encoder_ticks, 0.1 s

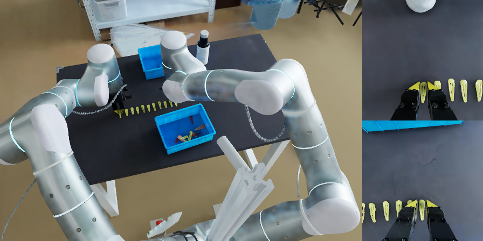R joints 48 -73 -32 84 -8 38 42, 678 -23 17, 0 0 -100, -7 -100 0, 16. L joints -15 -54 29 80 27 38 -12, 679 248 13, 0 0 -100, -4 -100 0, 12. Camera -108 146 1091, 52 -13 -85, -25 -97 0
2590,1214,1680,3007,1957,2478,2521,16,1874,1437,2379,2958,2350,2475,1912,12

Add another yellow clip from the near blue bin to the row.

2600,1229,1679,3006,1957,2459,2522,16,1874,1437,2379,2958,2350,2475,1912,7
